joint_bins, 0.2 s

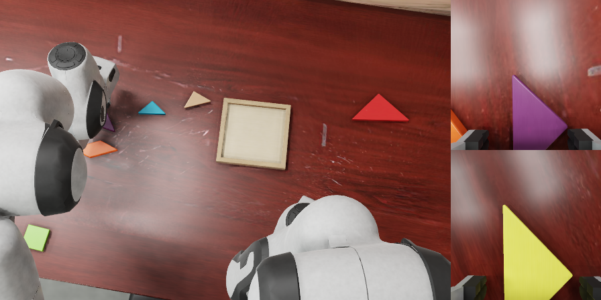R joints 13 16 0 -167 4 183 -15, 307 -159 29, -1 0 -100, 93 -36 -1, 78. L joints 6 33 4 -126 -5 158 -22, 529 320 26, -2 0 -100, 99 -16 -2, 64. Camera 91 -64 1226, 33 6 -94, 19 -98 0

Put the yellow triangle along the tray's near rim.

128 127 128 128 128 128 128 255 128 128 128 128 128 128 128 211
